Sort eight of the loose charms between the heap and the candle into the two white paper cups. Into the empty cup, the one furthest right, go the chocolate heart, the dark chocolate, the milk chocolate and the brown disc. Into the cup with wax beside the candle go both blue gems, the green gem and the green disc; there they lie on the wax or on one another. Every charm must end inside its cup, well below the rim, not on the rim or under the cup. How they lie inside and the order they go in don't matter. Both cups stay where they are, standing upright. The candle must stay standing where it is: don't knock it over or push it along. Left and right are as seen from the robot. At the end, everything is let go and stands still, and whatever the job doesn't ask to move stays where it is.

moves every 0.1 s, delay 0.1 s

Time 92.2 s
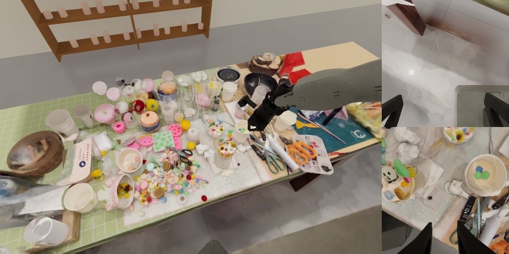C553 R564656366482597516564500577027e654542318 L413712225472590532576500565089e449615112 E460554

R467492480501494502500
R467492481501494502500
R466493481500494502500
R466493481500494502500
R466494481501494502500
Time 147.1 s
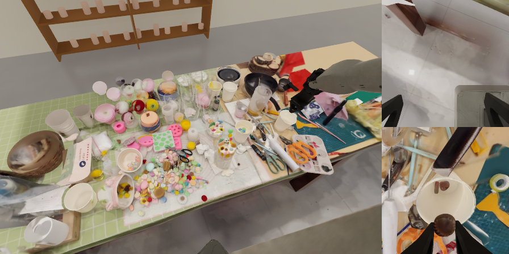C553 R632677410494600508581500559023e649554322 L413712225472590532576500565089e449615112 E460554

R500529499
R497532498
R496522498
R498517500
R500515503
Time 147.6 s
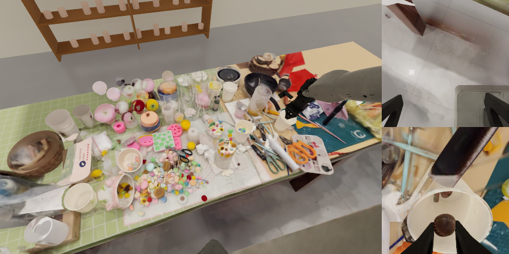C553 R632689409495600507581500559023e646563325 L413712225472590532576500565089e449615112 E460554

R502514504
R499513501
R498512500
R499510500
R500507501
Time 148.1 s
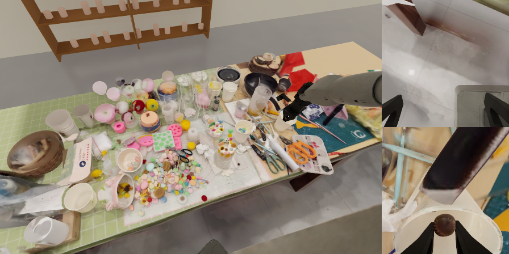C553 R632696410495600507581500559023e643569326 L413712225472590532576500565089e449615112 E460554

R500506501
R500506501
R500507500
R500504500
hold
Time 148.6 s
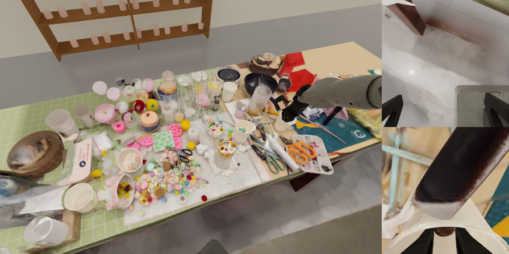C553 R632699410495600507581500559023e641572326 L413712225472590532576500565089e449615112 E460554

hold
R501498501
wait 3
R500499500500500500514
R500499500500500500504
hold
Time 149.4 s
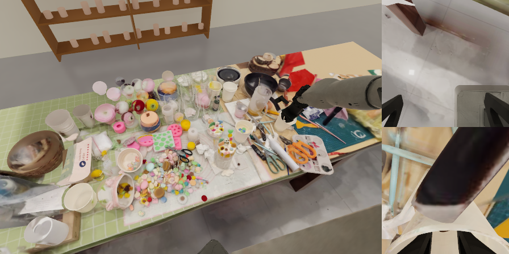C553 R632700410495600507581500559029e641573326 L413712225472590532576500565089e449615112 E460554

hold
hold
hold
hold
R500487500
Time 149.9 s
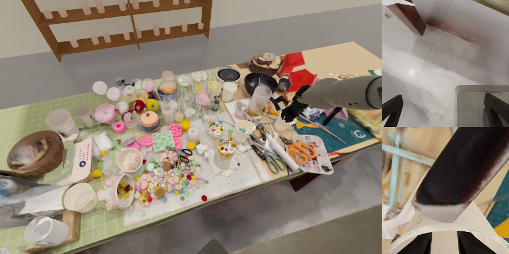C553 R632700410495600507581500559027e641572326 L413712225472590532576500565089e449615112 E460554

R500474500
R501454500
R502440503
R491447501503499501500
R481463495503497501500
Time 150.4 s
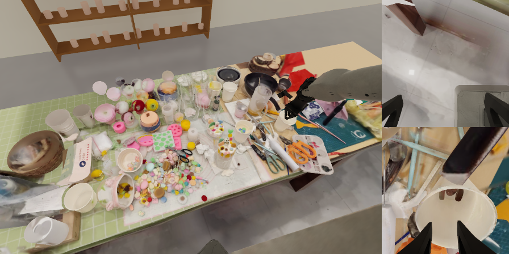C553 R630684408495600506580500559027e647561324 L413712225472590532576500565089e449615112 E460554

R471480485501495502500
R464489480500495503500
R467489483501495502500
R470487485501495502500
R471485486502496502500
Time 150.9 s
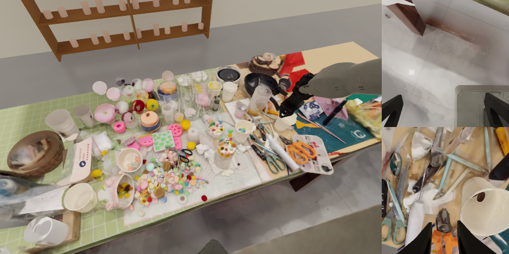C553 R616676400492599508575501566027e651550321 L413712225472590532576500565089e449615112 E460554

R470485487502496501500
R468485486501495502500
R468485486502495502500
R469486485502495502500
R469486486501495502500
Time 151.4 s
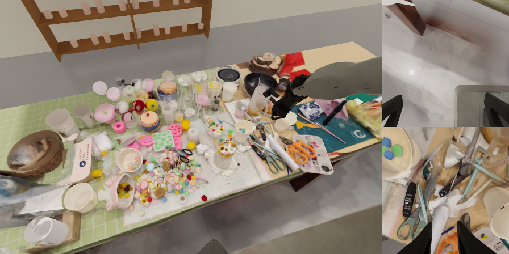C553 R601671392489599509570501572027e652546320 L413712225472590532576500565089e449615112 E460554

R469486487501496502500
R468485486502496502500
R469486485502495502500
R469486485501495502500e498492502
R469486486501496501500e497493503
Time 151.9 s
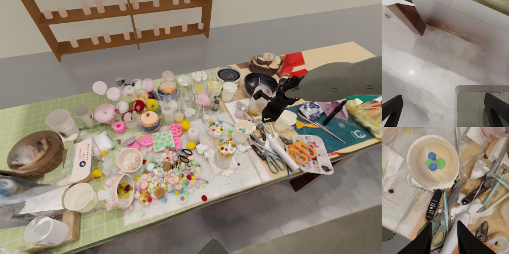C553 R585665385484598511564502577027e653543319 L413712225472590532576500565089e449615112 E460554

R469489481501495501500
R472494473499495501500
R473494477500495501500
R470490482501495501500
R468489484501495501500
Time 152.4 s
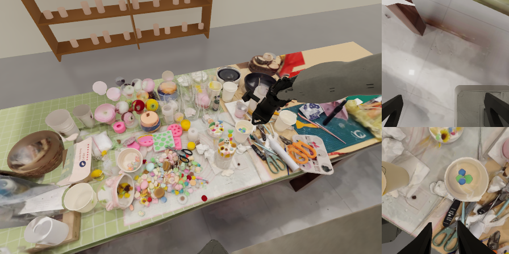C553 R571660376482598512558501582027e652542320 L413712225472590532576500565089e449615112 E460554

R465488485501494502500
R465489484501493503500
R466491483501492502500
R466491484501491502500
R464492483501491502500
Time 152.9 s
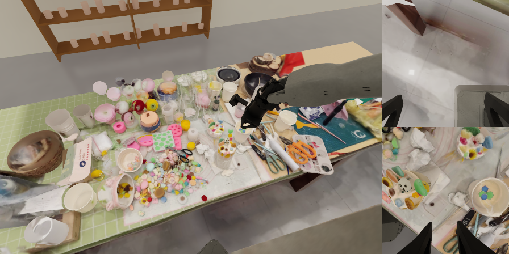C553 R556655368478597511548501588027e651546322 L413712225472590532576500565089e449615112 E460554

R465492483501490502500
R464494482500489502500
R464494483500488502500
R464495483500487503500
R464496482500486503500
